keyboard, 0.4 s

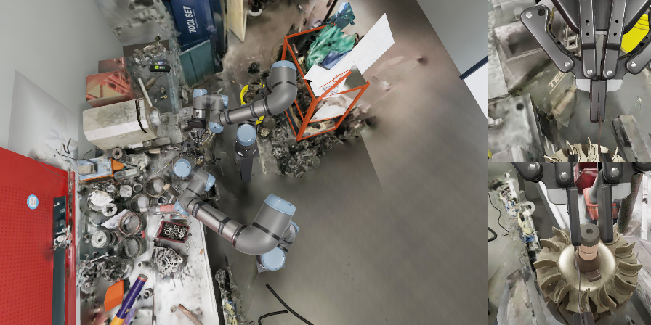R -272 1253 521, -10 62 -77, -99 -2 11, 3. L -284 1214 462, -3 83 56, 100 7 -5, 18. Camera 2312, 0 95 32, 100 0 0

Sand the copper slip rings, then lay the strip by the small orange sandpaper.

R> a1 r5 s28 x3 L> d2 x18
